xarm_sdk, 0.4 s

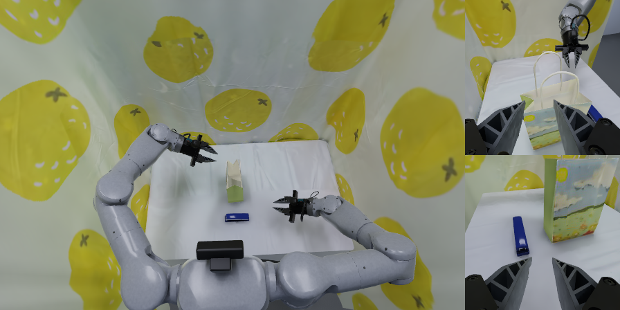R 312 -218 133, 24 84 -48, 96 -27 0, 22. L 490 46 283, -14 -86 -49, -98 19 -5, 32. Camera -15 -39 1239, 47 1 -88, -3 -100 -2
right.set_servo_cartesian([312.2, -218.2, 132.9, -179.5, -61.1, 73.8])
right.set_gripper_position(226)
left.set_servo_cartesian([489.5, 46.0, 283.3, -174.3, -60.7, -105.8])
left.set_gripper_position(333)

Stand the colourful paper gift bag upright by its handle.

finish()
